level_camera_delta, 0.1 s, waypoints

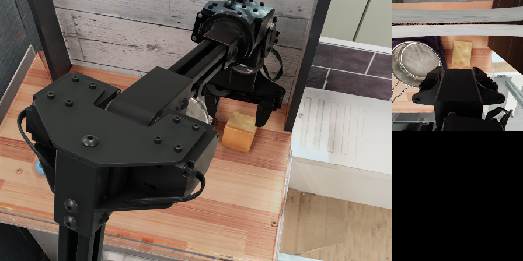R 52 542 364, -2 100 -2, 97 2 -24, 50. Camera 618, 0 85 52, 100 0 0

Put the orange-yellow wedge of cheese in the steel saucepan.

R506510500500510498501
